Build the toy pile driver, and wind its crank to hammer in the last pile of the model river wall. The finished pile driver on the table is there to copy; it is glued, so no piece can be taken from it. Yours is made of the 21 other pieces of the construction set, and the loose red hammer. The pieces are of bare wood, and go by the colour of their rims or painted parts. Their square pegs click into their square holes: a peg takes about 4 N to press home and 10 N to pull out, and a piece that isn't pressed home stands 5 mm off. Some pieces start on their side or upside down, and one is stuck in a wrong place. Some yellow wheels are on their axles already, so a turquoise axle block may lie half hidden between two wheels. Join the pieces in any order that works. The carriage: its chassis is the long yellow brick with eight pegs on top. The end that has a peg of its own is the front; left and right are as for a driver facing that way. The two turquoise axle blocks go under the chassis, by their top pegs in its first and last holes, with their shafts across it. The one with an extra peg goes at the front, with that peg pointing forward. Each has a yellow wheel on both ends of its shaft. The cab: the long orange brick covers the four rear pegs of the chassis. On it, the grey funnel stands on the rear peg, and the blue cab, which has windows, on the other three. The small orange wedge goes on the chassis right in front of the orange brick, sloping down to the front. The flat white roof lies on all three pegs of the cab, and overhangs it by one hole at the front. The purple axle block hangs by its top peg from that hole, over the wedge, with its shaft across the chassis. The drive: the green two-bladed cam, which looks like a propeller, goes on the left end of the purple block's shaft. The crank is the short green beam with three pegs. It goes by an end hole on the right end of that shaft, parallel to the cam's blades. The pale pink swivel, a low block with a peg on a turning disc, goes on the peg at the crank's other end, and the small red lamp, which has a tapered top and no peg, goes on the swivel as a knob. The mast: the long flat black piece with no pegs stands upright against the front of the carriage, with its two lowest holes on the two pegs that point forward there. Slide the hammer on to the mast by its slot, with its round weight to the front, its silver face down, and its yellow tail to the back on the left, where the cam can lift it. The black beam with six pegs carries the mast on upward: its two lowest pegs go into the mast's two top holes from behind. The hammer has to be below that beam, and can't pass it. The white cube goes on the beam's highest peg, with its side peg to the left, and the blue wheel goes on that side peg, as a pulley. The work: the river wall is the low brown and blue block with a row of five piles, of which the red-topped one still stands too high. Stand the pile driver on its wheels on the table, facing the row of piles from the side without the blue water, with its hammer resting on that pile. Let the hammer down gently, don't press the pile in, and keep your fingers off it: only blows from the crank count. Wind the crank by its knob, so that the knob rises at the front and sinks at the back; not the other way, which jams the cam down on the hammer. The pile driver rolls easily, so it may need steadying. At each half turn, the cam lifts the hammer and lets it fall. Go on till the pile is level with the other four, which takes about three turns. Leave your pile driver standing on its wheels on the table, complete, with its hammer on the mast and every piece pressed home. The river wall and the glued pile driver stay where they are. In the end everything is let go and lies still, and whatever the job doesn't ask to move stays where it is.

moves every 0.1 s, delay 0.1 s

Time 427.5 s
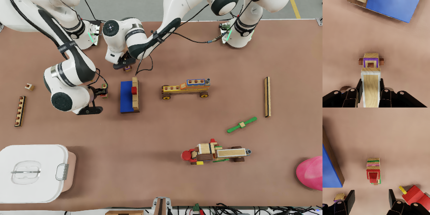C569 R403707359498585553400501494063e362580411 L434715412491596525407501464032e550616428

L503501500
L502501500
hold
hold
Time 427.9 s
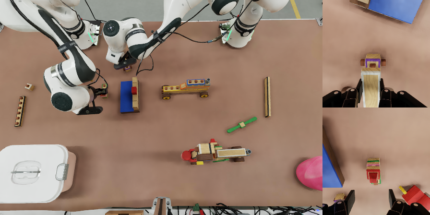C569 R403707359498585553400501494063e362580411 L435715412492596525407502464032e551616428

hold
L498500500
L498500500
L498501500
L498501500
L498501500
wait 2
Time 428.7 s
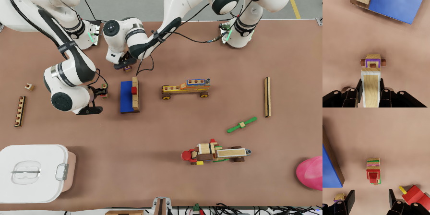C569 R403707359498585553400501494063e362580411 L435715411492596525407501464032e551615428

hold
L499504501
L499508502
L499511502
L499513501
L498510500
L498509500
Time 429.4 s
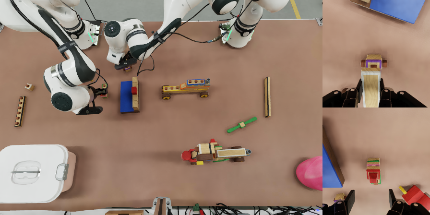C569 R403707359498585553400501494063e362580411 L435716412492596525407501464032e551615428

L497508499
L497507499
L496507498
L496507498
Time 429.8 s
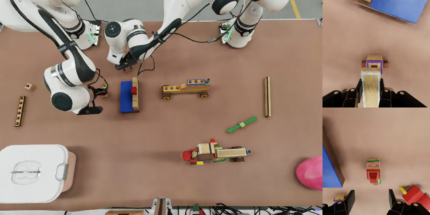C569 R403707359498585553400501494063e362580411 L435717412492596525407501464032e551615428

L496507498
L496507498
L496507498
L496506498
L496504498
L496502498
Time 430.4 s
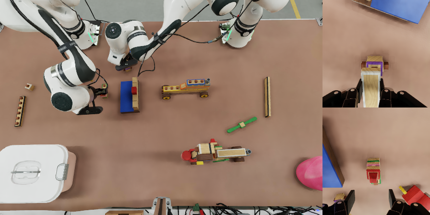C569 R403707359498585553400501494063e362580411 L435719412492596525407502464032e550616428

L497500498
L498499499
L499499500
L500500501
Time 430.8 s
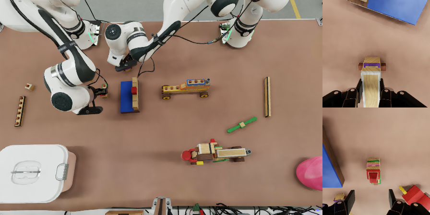C569 R403707359498585553400501494063e362580411 L434719411491596525407501464032e550618427

L501501502
L502502502
L502503502
L501503502
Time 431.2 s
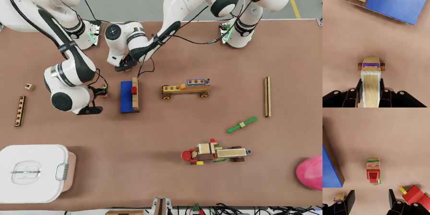C569 R403707359498585553400501494063e362580411 L434720411491596525407501464032e550618427

L501503501
L501504501
L501504501
L501504501
L501504501
L501504501
L501504501
L501504501
L501504501
L501504501
hold
L500498499
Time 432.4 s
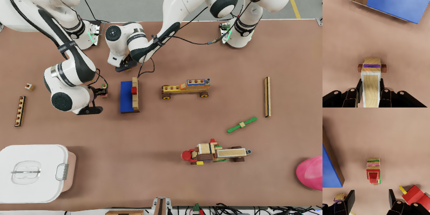C569 R403707359498585553400501494063e362580411 L434721412492596526407501464032e550619427

L500498499
L500498499
L500498499
L500498499
L501498499
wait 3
L503506500
L505512501
L507518502501500499490
L509523502
L509521502
L508519502
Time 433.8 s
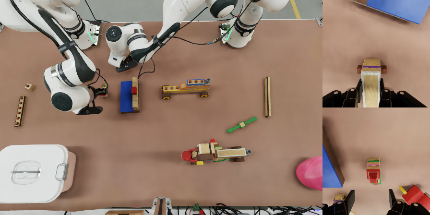C569 R404707359498585553400501494063e362580411 L435722412491596526407501464032e550619427

L508519502
L504509500
L499499499499500501490
hold
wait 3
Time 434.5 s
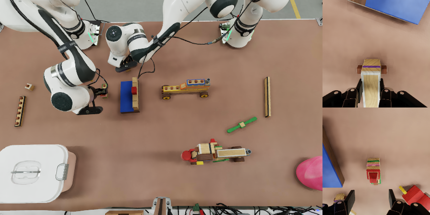C569 R404707359498585553400501494063e362580411 L434722412491596525407500464032e550619427

hold
L502499500
L502499500
L502499500
L502499500
L502499500
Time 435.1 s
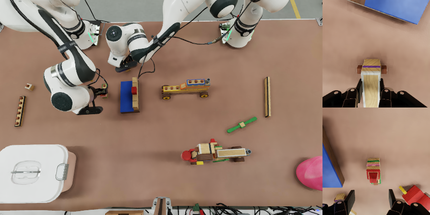C569 R404707359498585553400501494063e362580411 L434722412490596525407500464032e550619427

L502499500
L502499500
hold
hold
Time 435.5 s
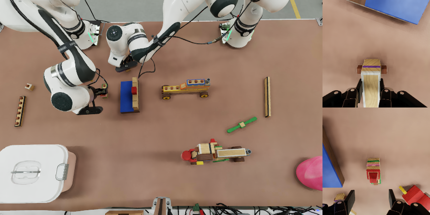C569 R404707359498585553400501494063e362580411 L434722412490596525407500464032e550618427

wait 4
L500495501
L500490501
L500480501
L501472502
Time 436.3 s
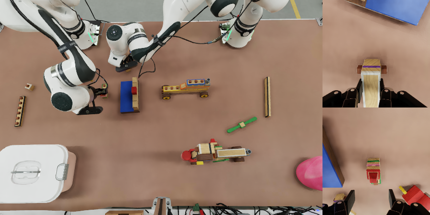C569 R404707359498585553400501494063e362580411 L434721411490597524407500464032e550617428

L502470501500503499490
L504471501500506499490
L509472499499512499490
L513474495497517500490
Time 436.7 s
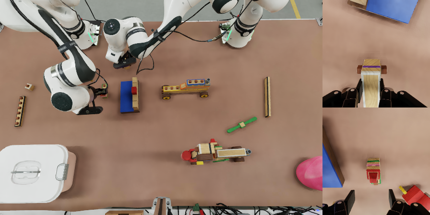C569 R404707359498585553400501494063e362580411 L435713411491597524405500468032e551614428

L521474489496520500490
L528474485496522500490
L536474482496523499490
L539475482497523499490
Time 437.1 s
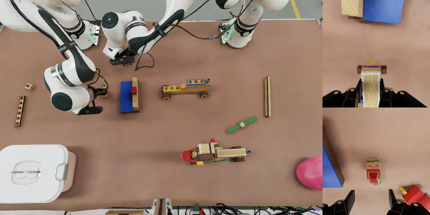C569 R404707359498585553400501494063e362580411 L440706408495598521401498488032e554608428

L542476483497523499490
L543477484498522499490
L544478484498522499490
L544478484498522500490
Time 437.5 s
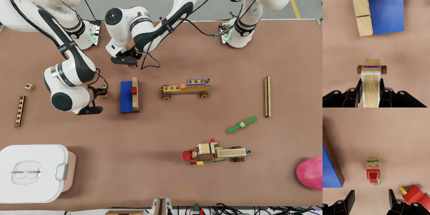C569 R404707359498585553400501494063e362580411 L451699401501598518401499511032e560600426

L533483489499516500490
L533484489499516500490
L534484488499517499490
L529486490499515499490
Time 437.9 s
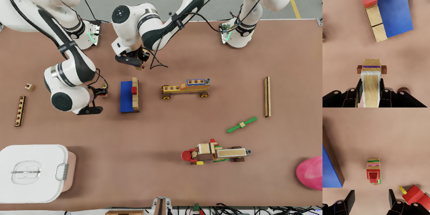C569 R404707359498585553400501494063e362580411 L462694396504599517404499529032e567592426

L531484488499516499490
L534482485498517500490
L531484487499516500490
L535482485499517500490
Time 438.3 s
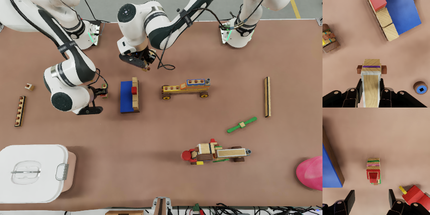C569 R404707359498585553400501494063e362580411 L471691391507599515410500544032e572587426

L537482484499518499490
L535482484499517499490
L536482483499518499490
L537482482499519499490
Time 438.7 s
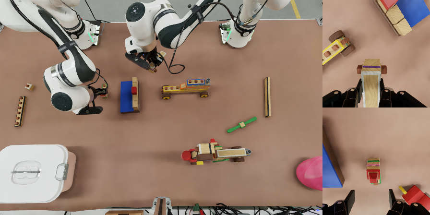C569 R404707359498585553400501494063e362580411 L482687386510599513419501559032e578582426

L535483484499518499490
L536483483499519499490
L537483482499520499490
L533484484499519499490
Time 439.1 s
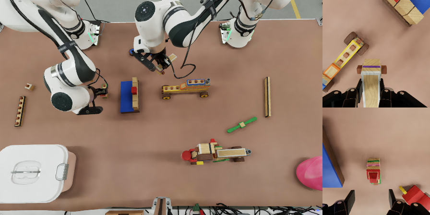C569 R404707359498585553400501494063e362580411 L495683379514598511433501574032e585577428

L534484483500520499490
L535484482500521498490
L529486485499518498490
L531487483500520498490
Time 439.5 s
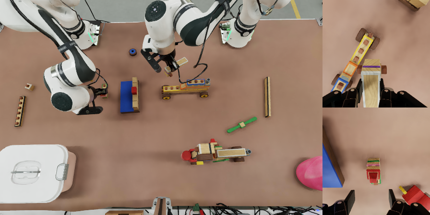C569 R404707359498585553400501494063e362580411 L505680374517598509447502585032e590574429

L533487482500522498490
L524489486500518498490
L525492486500519498490
L523494486500520497490
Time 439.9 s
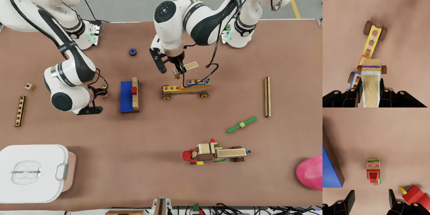C569 R404707359498585553400501494063e362580411 L515678369521598507464501593032e594572431

L517495489500517498490
L514499490500517497490
L512501490500518497490
L507501492500514498490
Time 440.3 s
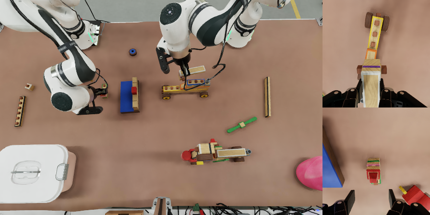C569 R404707359498585553400501494063e362580411 L522678366524597504480501598032e596571432

L502504494500512499490
L499505494499511499490
L496504494499510500490
L493505494499507501490
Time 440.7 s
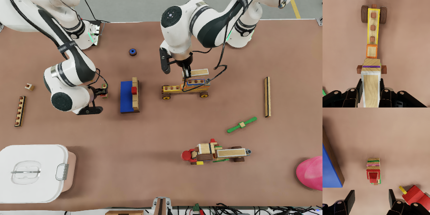C569 R404707359498585553400501494063e362580411 L526681366528596503493499600032e596571432

L492506494498504501490
L491507493498503501490
L491509493498502501490
L490508493
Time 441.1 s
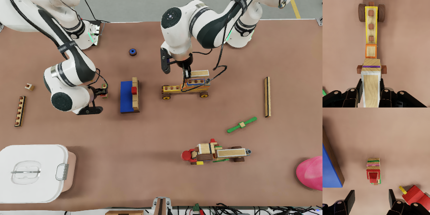C569 R404707359498585553400501494063e362580411 L526682366529596502495499600032e596571432

L489506493
L489504492
L488503492
L488503492
